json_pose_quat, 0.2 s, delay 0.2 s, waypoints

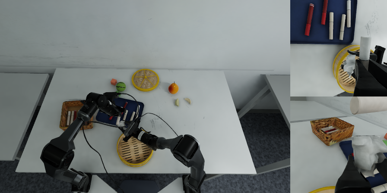R 285 91 129, 53 81 -26, 85 -53 8, 43. L 311 105 219, 15 -33 -93, -15 -94 31, 14. Camera -103 -31 1045, 54 -1 -84, 1 -100 2
{"right": {"position": [0.285, 0.091, 0.129], "rotation": [0.268, -0.680, -0.407, -0.548], "gripper": 0.043}, "left": {"position": [0.311, 0.105, 0.219], "rotation": [0.161, 0.981, -0.064, 0.086], "gripper": 0.014}}

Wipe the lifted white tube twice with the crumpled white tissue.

{"right": {"position": [0.257, 0.101, 0.169], "rotation": [0.266, -0.678, -0.400, -0.557], "gripper": 0.038}, "left": {"position": [0.311, 0.104, 0.219], "rotation": [0.159, 0.981, -0.068, 0.088], "gripper": 0.000}}
